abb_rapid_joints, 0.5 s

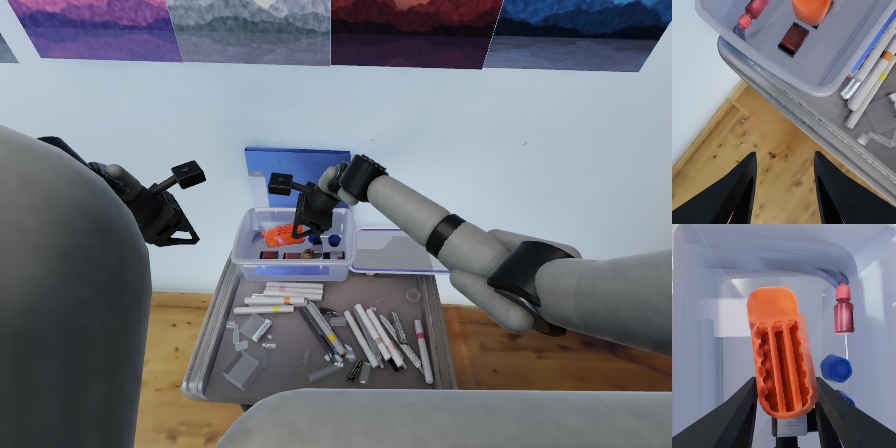R joints -30 -4 -39 -73 -26 36 -64, 565 141 110, 3 55 -83, 100 -3 2, 35. L joints -47 77 -56 -98 38 24 -42, 490 334 172, 27 -37 -89, -80 -60 0, 37. Torso joints 351. Base. Camera 63 60 629, 71 0 -71, 1 -100 1
T_ROB_R: MoveAbsJ [-29.9,-3.6,-39.5,-73.0,-26.2,35.8,-63.8], vmax, fine, tool0;
T_ROB_R: g_MoveTo 35.1;
T_ROB_L: MoveAbsJ [-46.9,76.8,-56.3,-98.4,38.0,23.8,-41.8], vmax, fine, tool0;
T_ROB_L: g_MoveTo 36.9;
Set_torso [351.2];
Set_base [0.0,0.0,0.0];

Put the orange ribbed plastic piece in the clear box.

T_ROB_R: MoveAbsJ [-28.0,-8.5,-37.0,-61.8,-29.7,29.2,-60.8], vmax, fine, tool0;
T_ROB_R: g_MoveTo 0.0;
T_ROB_L: g_MoveTo 37.6;
Set_base [0.0,0.0,0.1];
